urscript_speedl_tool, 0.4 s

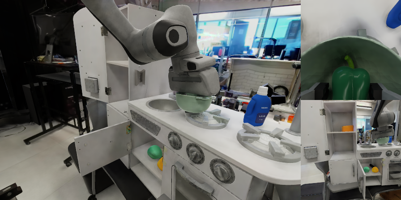R 149 160 471, 27 96 -4, 43 -16 -89, 49. Camera 484, 1 32 95, 100 -3 0

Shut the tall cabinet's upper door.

speedl(in_tool([0.001, 0.001, -0.002, 0.00, 0.00, 0.00]), a=5)
rq_move(87)
